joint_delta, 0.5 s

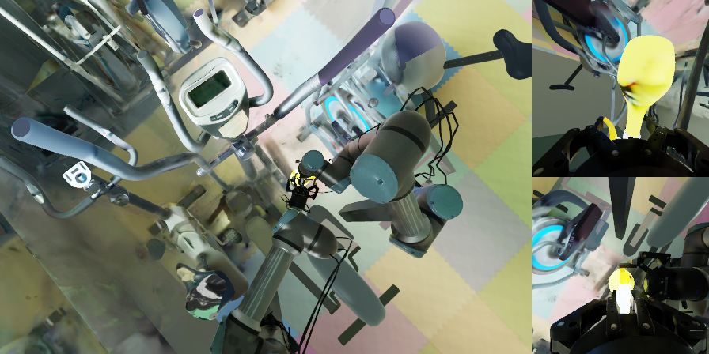R joints 99 -49 133 -174 -90 -18, 390 -185 840, 0 0 -100, -46 89 0, 31. L joints 17 9 82 -271 -78 -10, 379 -201 814, 49 -87 0, 86 48 -18, 87. Camera 342 92 2190, 11 -10 -99, -68 -74 0

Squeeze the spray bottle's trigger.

R500502500500500501469 L500499498499498503501
